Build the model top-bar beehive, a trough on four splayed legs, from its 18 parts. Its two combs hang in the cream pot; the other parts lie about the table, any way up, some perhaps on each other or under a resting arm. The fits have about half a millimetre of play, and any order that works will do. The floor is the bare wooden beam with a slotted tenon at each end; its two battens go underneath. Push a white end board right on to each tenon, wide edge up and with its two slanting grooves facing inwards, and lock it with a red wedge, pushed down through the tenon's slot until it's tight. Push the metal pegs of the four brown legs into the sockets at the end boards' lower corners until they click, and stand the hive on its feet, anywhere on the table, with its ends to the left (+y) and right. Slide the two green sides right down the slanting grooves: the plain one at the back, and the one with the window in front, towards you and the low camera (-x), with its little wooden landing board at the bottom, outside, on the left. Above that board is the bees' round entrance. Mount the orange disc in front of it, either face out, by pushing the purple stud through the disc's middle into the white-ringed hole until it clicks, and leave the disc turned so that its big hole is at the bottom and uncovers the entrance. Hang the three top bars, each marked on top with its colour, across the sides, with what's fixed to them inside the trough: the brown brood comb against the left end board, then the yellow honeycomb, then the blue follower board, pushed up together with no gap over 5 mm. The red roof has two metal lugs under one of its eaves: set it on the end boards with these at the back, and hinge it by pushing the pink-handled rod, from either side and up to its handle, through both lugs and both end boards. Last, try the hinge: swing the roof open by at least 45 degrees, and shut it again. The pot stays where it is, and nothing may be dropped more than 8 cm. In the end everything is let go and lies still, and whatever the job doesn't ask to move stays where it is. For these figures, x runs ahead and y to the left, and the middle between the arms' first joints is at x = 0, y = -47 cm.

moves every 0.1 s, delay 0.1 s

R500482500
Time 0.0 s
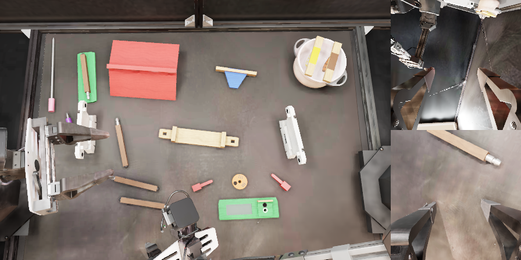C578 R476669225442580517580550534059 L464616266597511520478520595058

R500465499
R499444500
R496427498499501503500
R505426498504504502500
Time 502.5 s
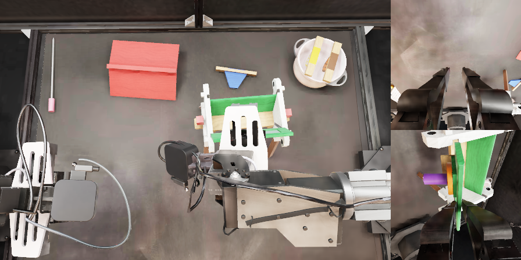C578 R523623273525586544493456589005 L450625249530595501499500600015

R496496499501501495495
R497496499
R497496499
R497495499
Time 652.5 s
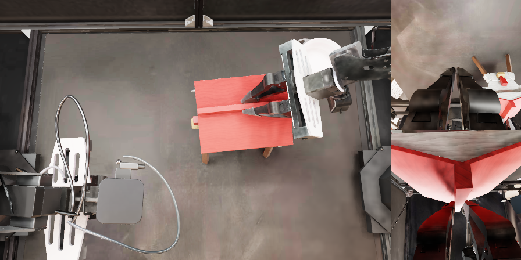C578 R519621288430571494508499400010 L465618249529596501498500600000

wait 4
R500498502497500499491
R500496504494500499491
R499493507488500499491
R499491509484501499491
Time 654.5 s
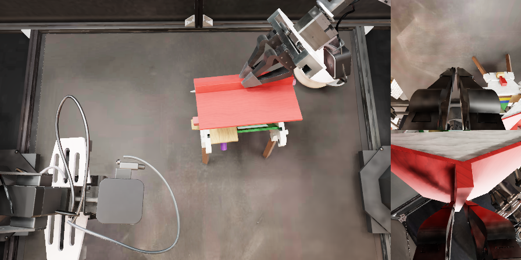C578 R518616299434557451507440420010 L466618249529596501498500600000

R501496512485501499491
R501497511487501499491
R500498511487501499491
R500499511488501499491
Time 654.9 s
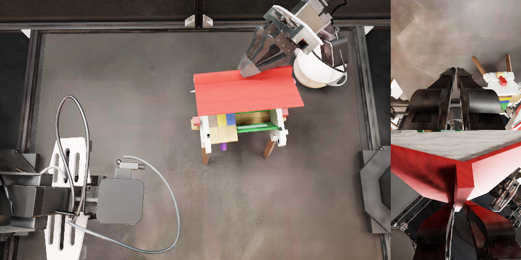C578 R518616302434548441506426433010 L466618249529596501498500600000

R500499510488501499491
R501499510489501499491
R501499508491501499491
R501500507492501499491
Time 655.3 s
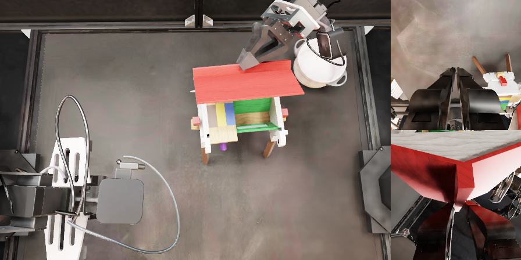C578 R518616305435540436506418443010 L466618249529596501498500600000

R501499507492501498491
R501499506495501499491
R501499503
R501498502
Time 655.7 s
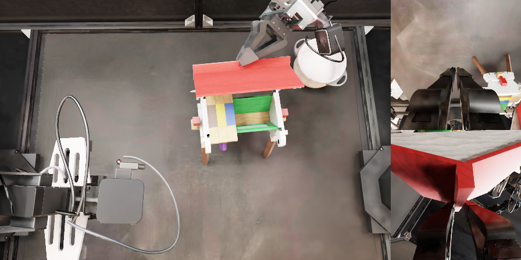C578 R518616306435536433505414449010 L466618249529596501498500600000

R501499502
R501499502
R501498502
hold
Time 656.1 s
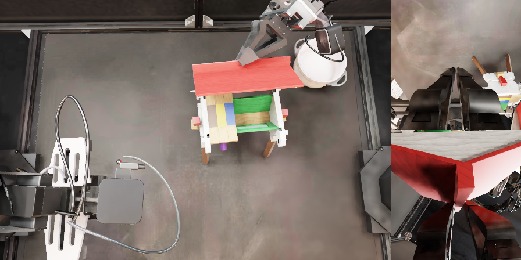C578 R518616306435536433505414449010 L466618249529596501498500600000

R501499502
hold
hold
hold
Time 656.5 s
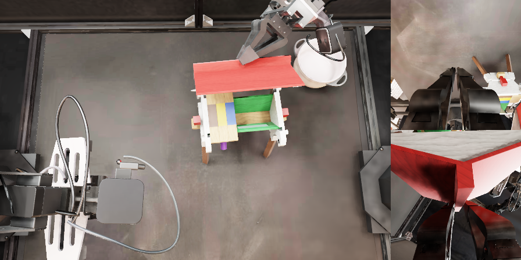C578 R518616307435536434504414449010 L466618249529596501498500600000

hold
R500500498504500500491
R500499495507500500491
R500498491513499501491
R501498486517499502491
R501499481520499502491
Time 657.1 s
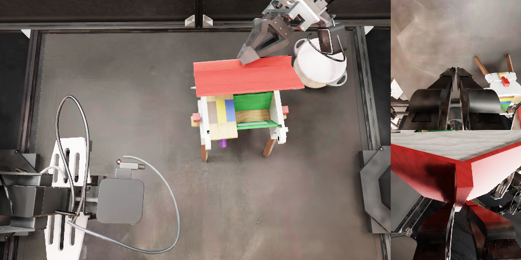C578 R518616306434543439505421439010 L466618249529596501498500600000

R501500480522499502491
R501501482520499501491
R501502485516499501491
R501502487514499501491
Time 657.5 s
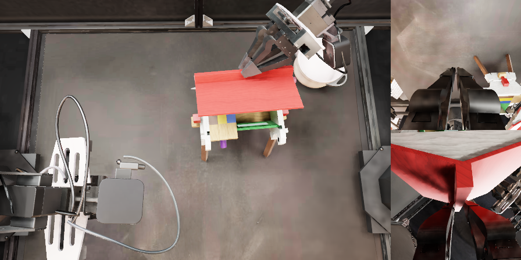C578 R518616301433555450506437422010 L466618249529596501498500600000

R500502487513499501491
R500503487513498501491
R500503487513498501491
R501504488513498501491
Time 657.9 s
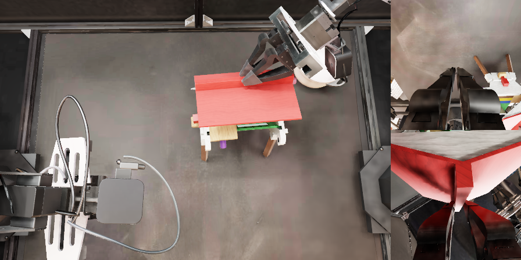C578 R519616298433562459506450414010 L466618249529596501498500600000

R501503488513499502491
R501506486517499502491
R501507484520498502491
R500506487515498501491
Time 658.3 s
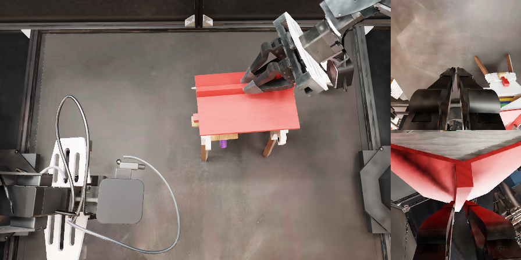C578 R519617295431567471507467406010 L466618249529596501498500600000

R500506488514498501491
R501507489514498501491
R500506489512498501491
R500506491511498501491
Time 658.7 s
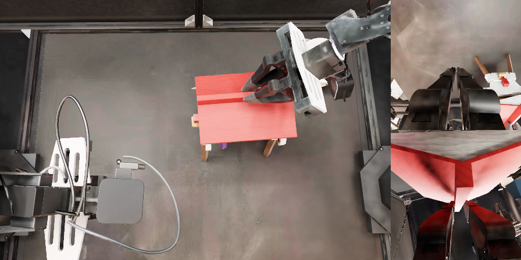C578 R519619292431570482507481402010 L466618249529596501498500600000

R500506490512498501491
R500506491511498501491
R500507491510498500491
R500505492508497500491
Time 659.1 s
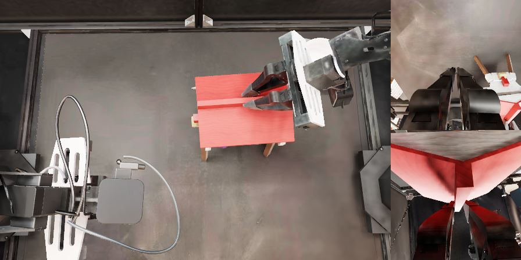C578 R520620290430571490507493400010 L466618249529596501498500600000

R500505493507498500491
R500504494504498500491
R499503494502498500491
R499502495
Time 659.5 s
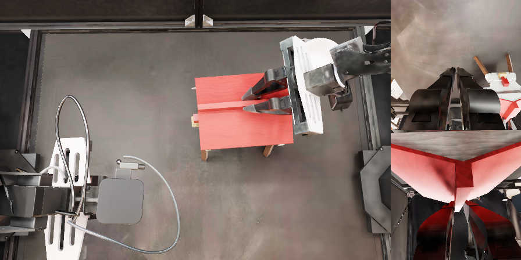C578 R520621290430571493507498400010 L466618249529596501498500600000

R500502496
R500502495
R500502496
R499502495
R499501497
R500502498
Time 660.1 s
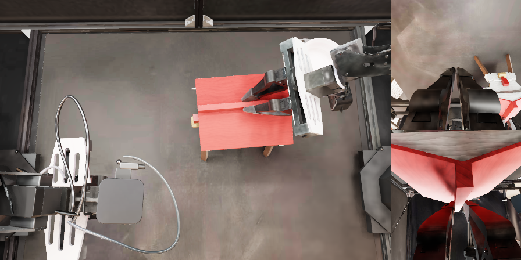C578 R520621289430571493508498400010 L466618249529596501498500600000

R500501499
R500501498
R500501498
R500501498
hold
R499500499500499500517
R500501499500500500517
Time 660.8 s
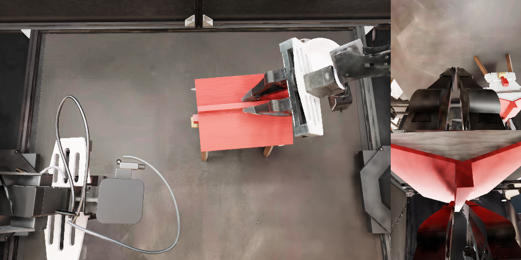C578 R520621289430571493508499400011 L466618249529596501498500600000

R500501499500500500513
hold
R500499503
R500499502
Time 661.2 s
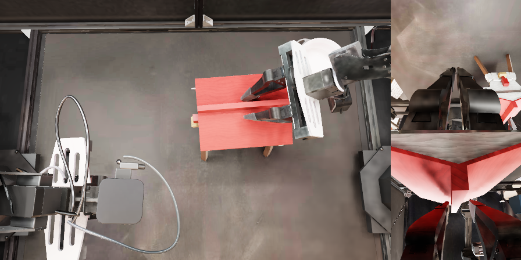C578 R519621288430571493509499400025 L466618249529596501498500600000

R500499502
R500499502
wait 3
R511489502
R522478503
R527471501503497496500
R525470497507493492500
R518475494511489490500
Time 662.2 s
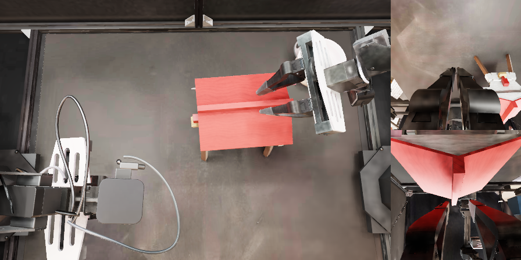C578 R527614288433574493512502401025 L466618249529596501498500600000

R513481493512488489500
R509487491513488489500
R509490491512488488500
R509493492513487488525
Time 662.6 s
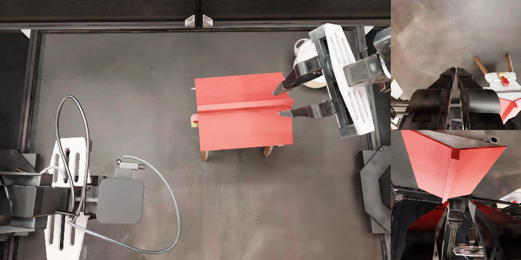C578 R532609286445584496528513405025 L466618249529596501498500600000

R509496493513487488525
R508502493513488488515
R508507493513488488500
R507511494511489489500
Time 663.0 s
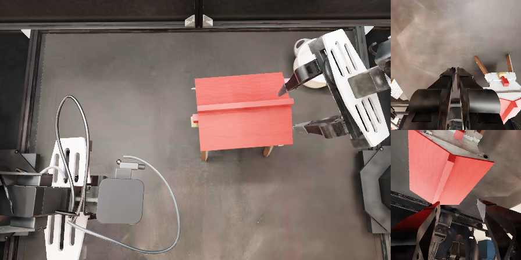C578 R535609283456590501541521411049 L466618249529596501498500600000

R505511496509490491500
R505511497507492493500
R504512497505494494500
R504512497505495494500
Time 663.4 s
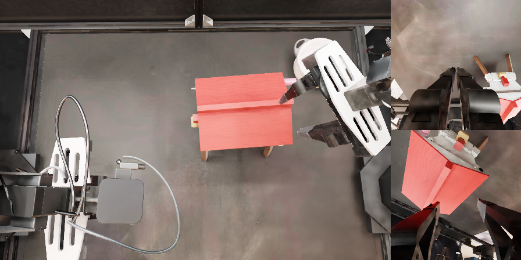C578 R536612281464593507553526419049 L466618249529596501498500600000

R505512497505495494500
R504512497504495494500
R504511497504495494500
R503509498503496495500
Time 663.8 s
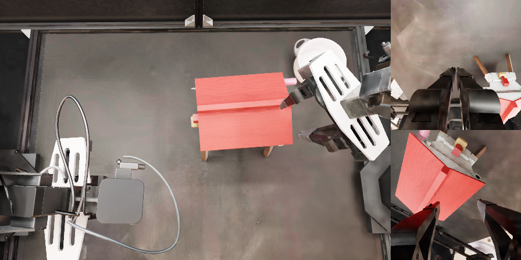C578 R537615281468594510557527422049 L466618249529596501498500600000

R502506498502497497500
R501505499
R501504500
R501504499
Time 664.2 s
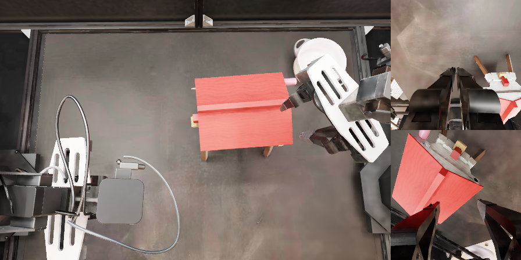C578 R538616280470595511559527424049 L466618249529596501498500600000

R501504499
R500503499
R500502500
R500501500
hold
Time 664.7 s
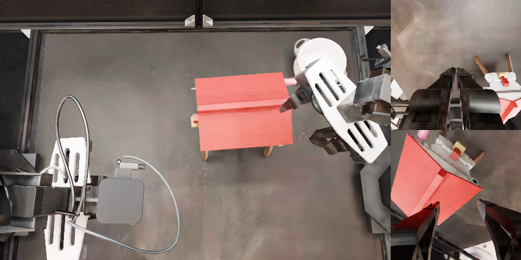C578 R538616280471595511560527425049 L466618249529596501498500600000

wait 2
L500500500499500500540
L500500499500500500540
L500500500500500500540
L500500500500500500528
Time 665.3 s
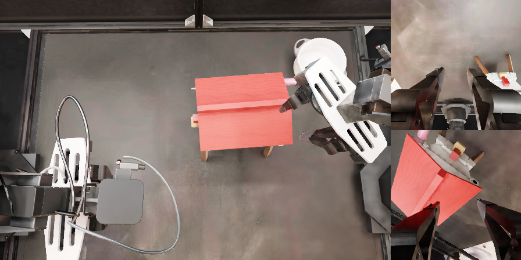C578 R538617280471595511560527425049 L466618249529596501498500600043

L500500501500500500515
L500500501500500500506
L500500500
hold
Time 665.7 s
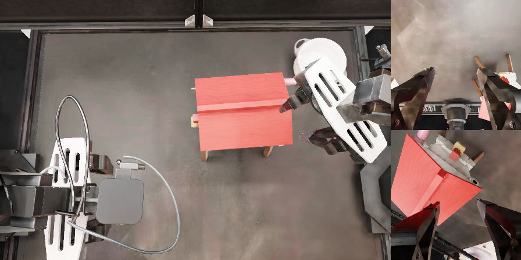C578 R538617280471595511560527425049 L465618249529596501498500600057

hold
hold
hold
hold
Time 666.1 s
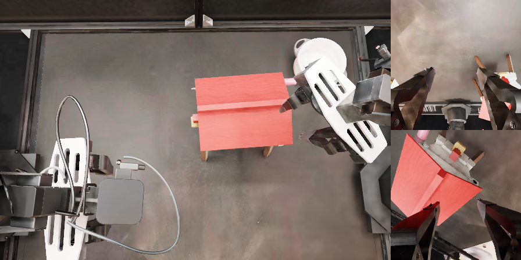C578 R538617280471595511560527425049 L465618249529596501499500600057

hold
hold
hold
hold
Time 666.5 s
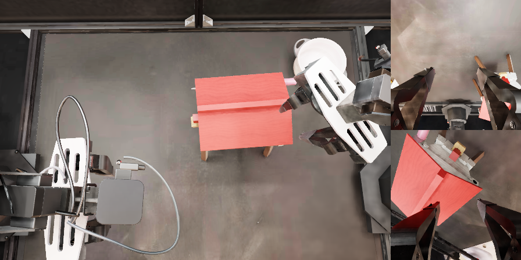C578 R538617280471595511560527425049 L465618249529596501499500600057

hold
hold
hold
hold
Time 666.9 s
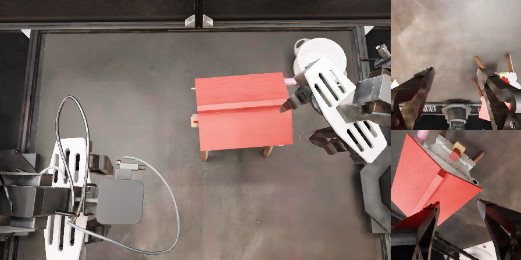C578 R538617280471595511560527425049 L465618249529596501499500600057

done
